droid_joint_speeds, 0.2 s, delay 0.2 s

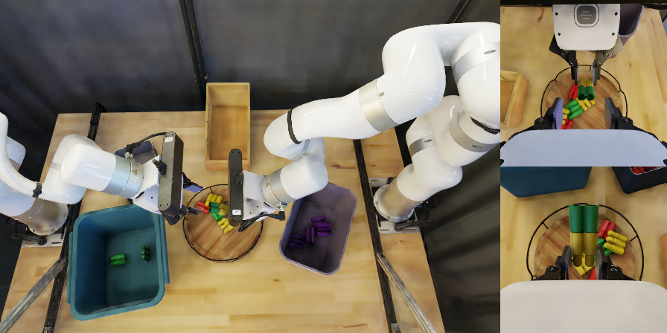R joints 179 -1 -183 42 -97 -3 94, -51 -36 159, -1 63 -77, 100 0 -1, 28. L joints -8 -16 4 29 25 4 -27, -47 45 233, 0 -65 -76, -100 0 1, 53. Camera -320 -88 991, 43 0 -90, -4 -100 -1

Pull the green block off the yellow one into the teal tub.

[-0.01, 0.01, -0.01, -0.01, 0.08, -0.01, -0.09, 1.00, 0.01, 0.00, -0.01, 0.00, 0.00, 0.00, -0.01, 0.41]
